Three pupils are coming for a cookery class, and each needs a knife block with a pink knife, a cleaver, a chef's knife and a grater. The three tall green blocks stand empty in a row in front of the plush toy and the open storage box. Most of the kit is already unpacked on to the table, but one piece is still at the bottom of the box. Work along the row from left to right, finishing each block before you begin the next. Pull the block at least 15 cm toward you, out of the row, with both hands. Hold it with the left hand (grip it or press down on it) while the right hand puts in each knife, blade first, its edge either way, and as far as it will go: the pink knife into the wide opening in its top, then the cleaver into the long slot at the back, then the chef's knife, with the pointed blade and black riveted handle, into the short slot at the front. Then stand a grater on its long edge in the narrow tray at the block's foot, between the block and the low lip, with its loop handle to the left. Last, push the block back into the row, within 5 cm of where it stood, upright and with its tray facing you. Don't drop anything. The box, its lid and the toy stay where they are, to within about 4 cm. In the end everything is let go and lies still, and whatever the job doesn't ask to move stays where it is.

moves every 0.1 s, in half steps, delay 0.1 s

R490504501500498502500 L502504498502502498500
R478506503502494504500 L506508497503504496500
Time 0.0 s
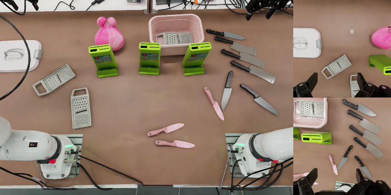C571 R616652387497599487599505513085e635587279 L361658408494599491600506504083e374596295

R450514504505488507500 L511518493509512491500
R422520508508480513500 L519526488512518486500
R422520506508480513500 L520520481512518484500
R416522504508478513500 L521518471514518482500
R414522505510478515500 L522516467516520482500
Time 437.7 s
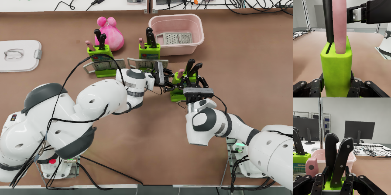C571 R554695349504516599600496497038e612596230 L544725348593535509509502400049e439619271

R501496496 L501502496
R502496498 L501502496
R500496498 L501502496
R499494494 L501502496
R501492488 L501502496
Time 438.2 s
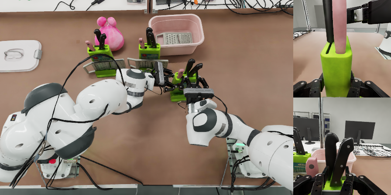C571 R554695348503516599600496497038e613596229 L544725348593535509509502400049e439619271

R498490466 L501502496
R498486448 L501502496
R487478429495500493500 L501502496
R476470420493500489500 L501502496
R483472442495500491500 L501502496
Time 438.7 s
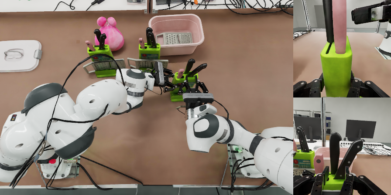C571 R551693337502520598600493500038e619595227 L544725348593535509509502400049e439619271

R467466458488500485500 L501502496
R452460474479500480500 L501502496
R454462486480500482500 L501502496
R434456504471498479500 L501502496
R422456522463496476500 L501502496
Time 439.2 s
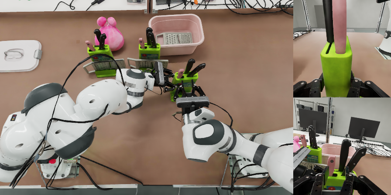C571 R544685332502527596599484503038e626594227 L544725348593535509509502400049e439619271

R423460542461494477500 L501502496
R425466558461494479500 L501502496
R432478565461496481500 L501502496
R452502548468498486500 L501502496
R454504554468498488495 L501502496
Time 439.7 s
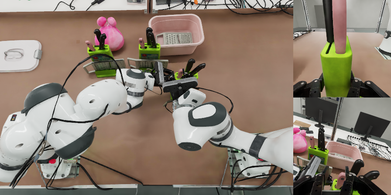C571 R531673341501543590595472512038e626590237 L544725348593535509509502400049e439619271

R458502564468498488495 L501502496
R453490576468496486495 L501502496
R460494565472498489500 L501502496
R461496571471496492500 L501502496
R463498577471496492500 L501502496
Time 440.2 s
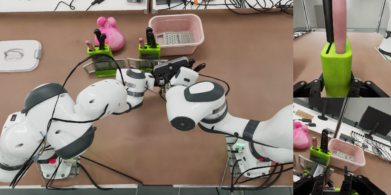C571 R526669351502552585593468518033e624588247 L544725348593535509509502400049e439619271

R463492587469494492500 L501502496
R467496573473496495500 L501502496
R467498579473494495500 L501502496
R468500583471494496500 L501502496
R469496593471492494500 L501502496
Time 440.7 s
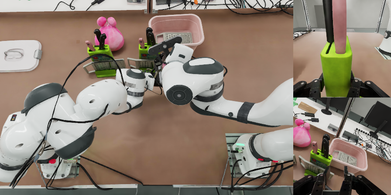C571 R522664363501561579590465526033e622587258 L544725348593535509509502400049e439619271

R474500580473494497500 L501502496
R474504586473492497500 L501502496
R477508590471490498500 L501502496
R476504600469488498500 L501502496
R480506583474492499500 L501502496
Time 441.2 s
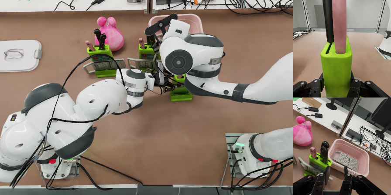C571 R519659378498570571586465536033e621588272 L544725348593535509509502400049e439619271

R481512591472490499500 L501502496
R484518595470486500500 L501502496
R487518604468484500500 L501502496
R489518586474488501500 L501502496
R489526590472486501500 L501502496
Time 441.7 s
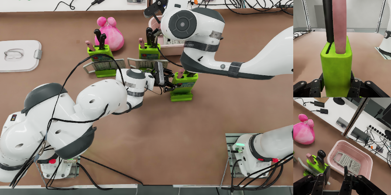C571 R518658392493578562582469548033e621591285 L544725348593535509509502400049e439619271

R491534592468482502500 L501502496
R494536596466480502500 L501502496
R499546603464478502500e497558619 L501502496
R501556605462476503500e497568623 L501502496
R501558593466476502500 L501502496
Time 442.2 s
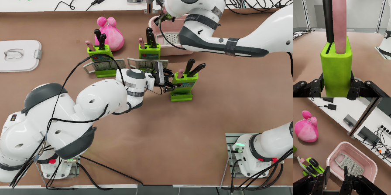C571 R518662405486585550574475562033e621596298 L544725348593535509509502400049e439619271

R498570583466474504500 L501502496
R497582575464472504500 L501502496
R500576564466476504500 L501502496
R504582562467474506500 L501502496
R503588558465472508500 L501502496
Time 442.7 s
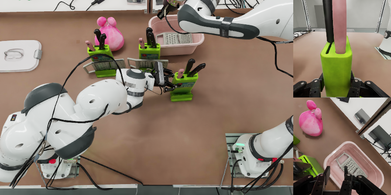C571 R519675418480592533560485578033e620608314 L544725348593535509509502400049e439619271

R504584548467474508500 L501502496
R503590542467474508500 L501502496
R505594538467472510500 L501502496
R504592534467474510500 L501502496
R504596530467474512500 L501502496
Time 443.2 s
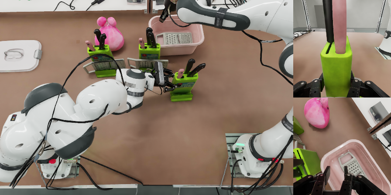C571 R520688423477595519546494589033e619619324 L544725348593535509509502400049e439619271

R503600526467474512500 L501502496
R503602522469474512500 L501502496
R502606518471476512500 L501502496
R502608516473480511500 L501502496
R504598514475484511500 L501502496
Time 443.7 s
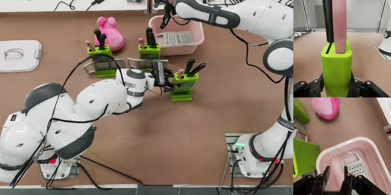C571 R520706426474597503529505595033e616633332 L544725348593535509509502400049e439619271

R503598512477490511500 L501502496
R507600509481494510500 L501502496
R509580507483498510500 L501502496
R511586509487500510500 L501502496
R511590511489502509500 L501502496
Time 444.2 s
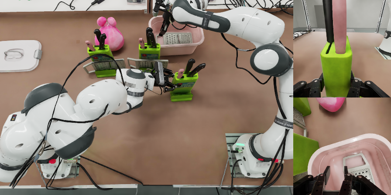C571 R519722426473596495523511597033e613644336 L544725348593535509509502400049e439619271

R512574513491504507500 L501502496
R514580512493504507500 L501502496
R516578514493504505500 L501502496
R516578514495504505500 L501502496
R516564514495504505500e501536508 L501502496
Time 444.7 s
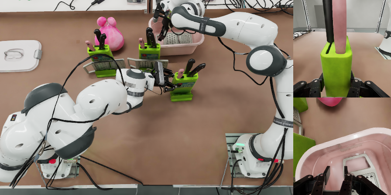C571 R519733425472596494522513597033e613649337 L544725348593535509509502400049e439619271

R516558514495504505500 L501502496
R516552512495504505500 L501502496
R513546508493504505500 L501502496
R513544508493504507500 L501502496
R513544508491504507500 L501502496
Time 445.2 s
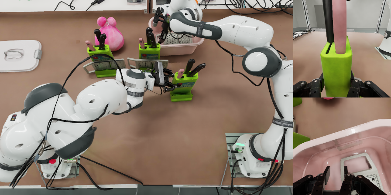C571 R519739426473596495522511597033e612652337 L544725348593535509509502400049e439619271

R513540508491504507500 L501502496
R513540508491504507500 L501502496
R511540511493506507500 L501502496
R511538511493506507500 L501502496
R511534511493506507500 L501502496
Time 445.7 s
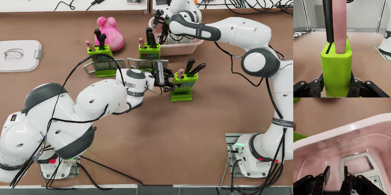C571 R519742426473596495522512597033e612653337 L544725348593535509509502400049e439619271

R511528509493504507500 L501502496
R513524510493504507500 L501502496
R513522510493504507500 L501502496
R513522510493506507500 L501502496
R513520508493504507500 L501502496
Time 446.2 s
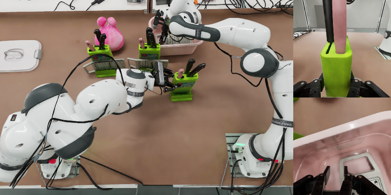C571 R520744427472596494523513596033e612655338 L544725348593535509509502400049e439619271

R511516505493504507500 L501502496
R504506501495502505500 L501502496
R498496498 L501502496
R491492495 L501502496
R493492493 L501502496
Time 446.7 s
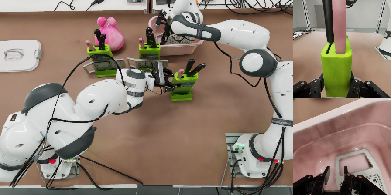C571 R521746428469595493525515596033e613657338 L544725348593535509509502400049e439619271

R497496492 L501502496
R503500494 L501502496
R504500498 L501502496
R504500500 L501502496
L501502496
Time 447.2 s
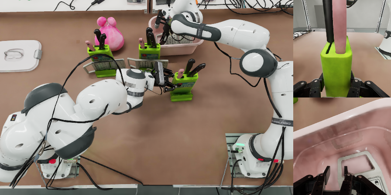C571 R520745427469595492524516596033e612657338 L544725348593535509509502400049e439619271

L501502496
L501502496
R500506500 L501502496
R496510500502498498500 L501502496
R496514500 L501502496
R492518501502496498500 L501502496
R493522505 L501502496
R493524507 L501502496
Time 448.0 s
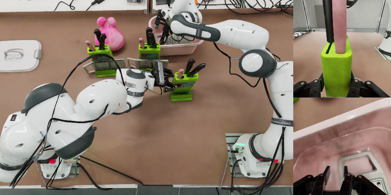C571 R519747426469595491522517596033e611658338 L544725348593535509509502400049e439619271

R497526508 L501502496
R501528508 L501502496
R503524510 L501502496
R503524510 L501502496
R503524510 L501502496
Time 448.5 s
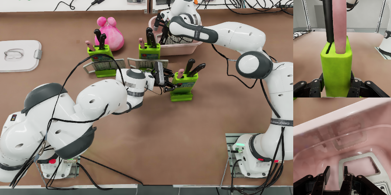C571 R519750426469595490522517596033e610661338 L544725348593535509509502400049e439619271

R501522510 L501502496
R501522510 L501502496
R501524510506498497500 L501502496
R499522510506498497500 L501502496
R499518512506500499500 L501502496
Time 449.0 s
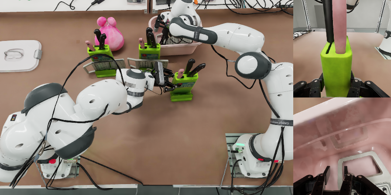C571 R520752425470595489522518596033e610662338 L544725348593535509509502400049e439619271

R499514512506500499500 L501502496
R499510512506500499500 L501502496
R500510514506500499500 L501502496
R500508514506500499500 L501502496
R499508512506500499500 L501502496
R499508508 L501502496
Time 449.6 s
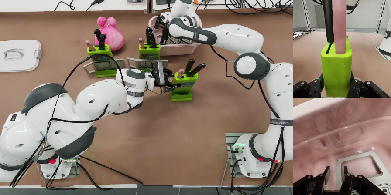C571 R520754427470595491521516596033e610663338 L544725348593535509509502400049e439619271

R499506504 L501502496
L501502496
L501502496
L501502496
L501502496
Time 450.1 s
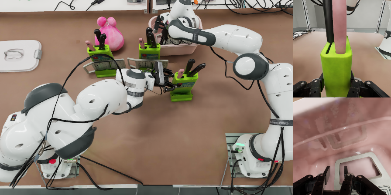C571 R519754427470595492521515597033e609664338 L544725348593535509509502400049e439619271

L501502496
L501502496
L501502496
R502502500500502500490 L501502496
R502504500500502500490 L501502496
R502504500500502500468 L501502496
R502502498500502500477 L501502496
R500502498498502500478 L501502496
R500502496498500498488 L501502496
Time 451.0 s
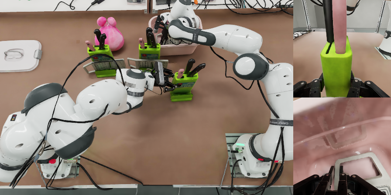C571 R519754427470595492521515597013e609664338 L544725348593535509509502400049e439619271

R501502496498500498488 L501502496
R501502496498500498488 L501502496
R501502496 L501502496
R501502496 L501502496
R501502496 L501502496
L501502496
R500496498 L501502496
R500492500 L501502496
R498476500 L501502496
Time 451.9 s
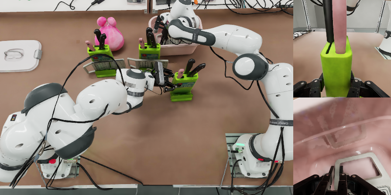C571 R520754427471595491521515597013e609664338 L544725348593535509509502400049e439619271

R498462500 L501502496
R498448502 L501502496
R498434502 L501502496
R500434500 L501502496
R500440498 L501502496
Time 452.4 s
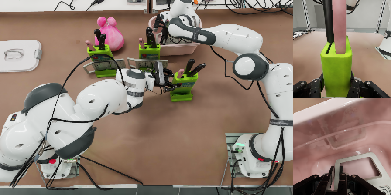C571 R519749428471595492522515596013e608663337 L544725348593535509509502400049e439619271

R500454496 L501502496
R501466494 L501502496
R501474494 L501502496
R501476492 L501502496
R501476492 L501502496
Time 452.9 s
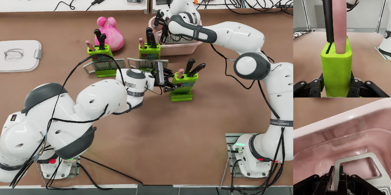C571 R519747428471596492522514596013e609660337 L544725348593535509509502400049e439619271

R501476492 L501502496
R501478492 L501502496
R503482492 L501502496
R505490491 L501502496
R503498494 L501502496
R501502496 L501502496
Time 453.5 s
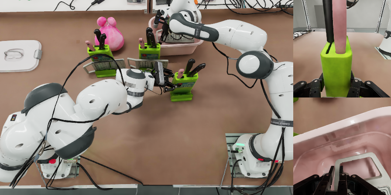C571 R520744427471595492521515597013e610658338 L544725348593535509509502400049e439619271

R498504498 L501502496
R496502500 L501502496
R494500503 L501502496
R497500504 L501502496
R497500504 L501502496
